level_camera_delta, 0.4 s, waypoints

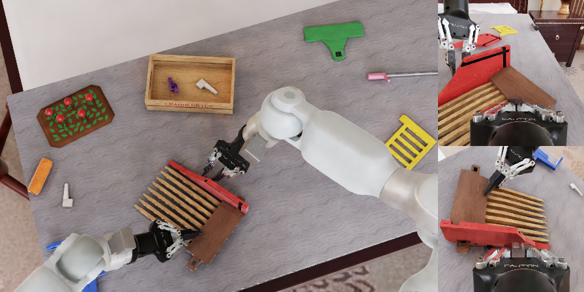R -27 1325 380, -54 81 -22, -75 -35 56, 21. L -46 1340 251, 81 53 27, 31 1 -95, 0. Camera 1458, 0 95 33, 100 0 0

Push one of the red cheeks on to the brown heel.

R508491502500500499503 L500507496498500501500
